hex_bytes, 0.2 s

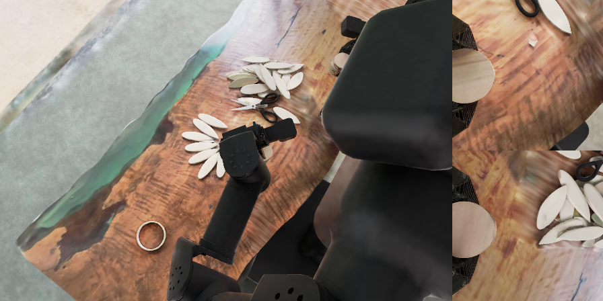R 382 927 553, -31 95 4, 12 0 99, 56. L 108 926 242, 29 95 8, 28 0 -96, 53. Camera 985, 0 96 27, 100 0 0

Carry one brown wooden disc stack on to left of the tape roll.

84E78F81B835802762D7E73884F7C382F7F9753DF5
